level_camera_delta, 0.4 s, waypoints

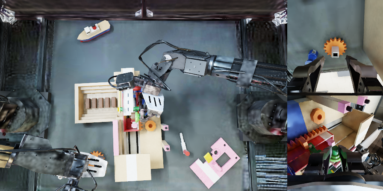R -2 547 1, -36 64 -68, 6 -71 -70, 13. L -183 614 -160, -3 97 -26, 99 -1 -16, 47. Camera 699, 0 99 12, 100 0 0

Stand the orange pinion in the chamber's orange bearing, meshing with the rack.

R499499500500500501514 L500500500500500500501
